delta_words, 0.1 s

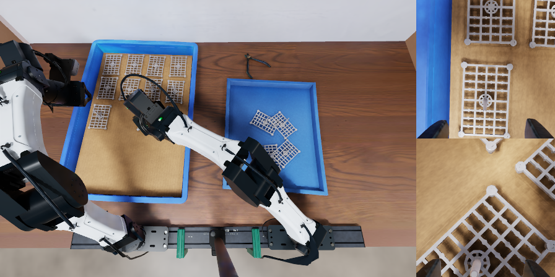R -210 703 334, -42 76 49, 75 -1 66, 43. L -388 601 350, 2 91 42, 100 -2 -2, 43. Camera 794, 0 94 34, 100 0 0

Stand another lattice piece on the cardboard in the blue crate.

R up 74 tipaway 2 tipleft 2 open 1 L tipaway 0 open 1
